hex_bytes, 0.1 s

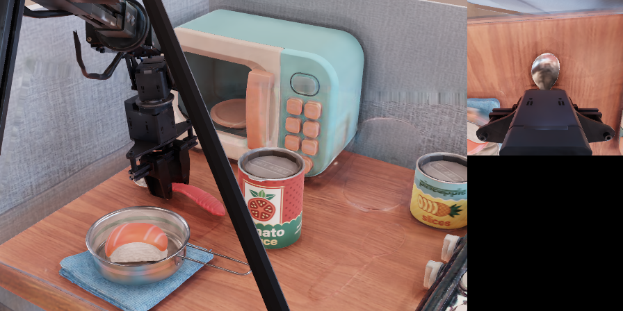R -71 390 649, 9 99 -5, 61 -2 80, 17. Camera 411, 0 48 88, 100 0 0

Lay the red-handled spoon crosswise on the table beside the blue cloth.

7FF80180D7F1810842FFF
